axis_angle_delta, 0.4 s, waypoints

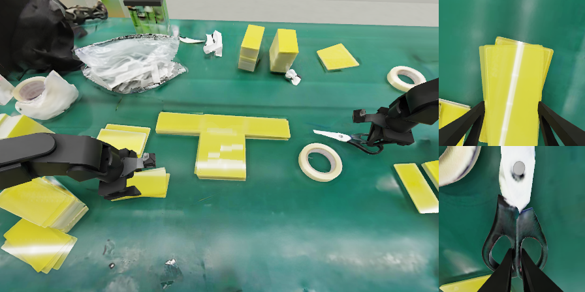R 523 -424 45, -1 0 -100, 97 -24 -1, 11. L 388 238 22, 6 -25 -97, -98 -20 -1, 64. Base. Camera 220 25 525, 49 -1 -87, 3 -100 2

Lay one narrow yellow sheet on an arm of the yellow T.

right position: 0.0 0.0 0.0; gripper: 0.0
left position: -0.1 -0.2 1.1; rotation: 0.00 0.98 0.20 0.8; gripper: 5.6
base: 0.0 0.0 0.0
